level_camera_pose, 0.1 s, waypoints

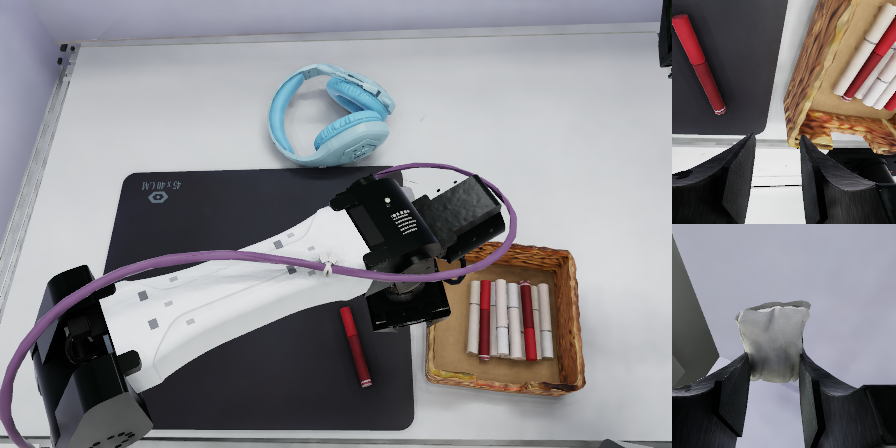R 300 318 401, -1 -37 93, 8 92 37, 37. L 63 624 182, 11 98 17, 98 -14 16, 34. Camera 737, -4 89 45, 100 4 0
R575579350499463593508592537037 L516656295511598517598486516034

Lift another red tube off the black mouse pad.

R575580350498463593507593537000 L500669293496598518597499526034
